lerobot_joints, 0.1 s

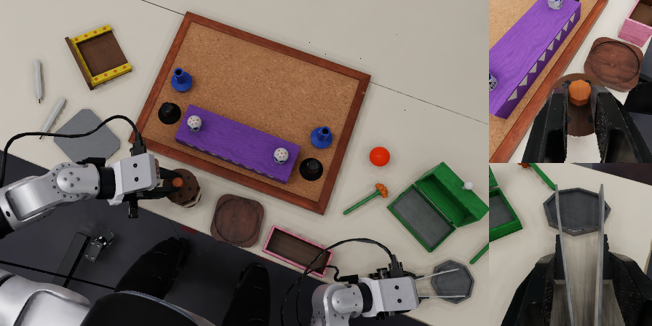R joints 6 -21 2 -17 41 11 -69, 221 -340 18, 44 -81 -39, -87 -49 4, 40. L joints 0 88 -9 -38 -64 20 -22, 228 111 114, 40 -71 -58, -87 -50 0, 17. Camera 147 -46 849, 21 8 -97, 37 -93 0
{"right_j1.pos": 5.8, "right_j2.pos": -20.9, "right_j3.pos": 2.2, "right_j4.pos": -17.0, "right_j5.pos": 40.8, "right_j6.pos": 11.1, "right_j7.pos": -68.7, "right_grip.pos": 49, "left_j1.pos": 0.2, "left_j2.pos": 88.1, "left_j3.pos": -9.0, "left_j4.pos": -37.6, "left_j5.pos": -63.9, "left_j6.pos": 20.0, "left_j7.pos": -22.3, "left_grip.pos": 20}

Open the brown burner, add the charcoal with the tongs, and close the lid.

{"right_j1.pos": 5.8, "right_j2.pos": -20.6, "right_j3.pos": 2.5, "right_j4.pos": -16.3, "right_j5.pos": 40.6, "right_j6.pos": 10.5, "right_j7.pos": -68.3, "right_grip.pos": 45, "left_j1.pos": 0.2, "left_j2.pos": 88.1, "left_j3.pos": -9.0, "left_j4.pos": -37.6, "left_j5.pos": -63.9, "left_j6.pos": 20.0, "left_j7.pos": -22.3, "left_grip.pos": 0}
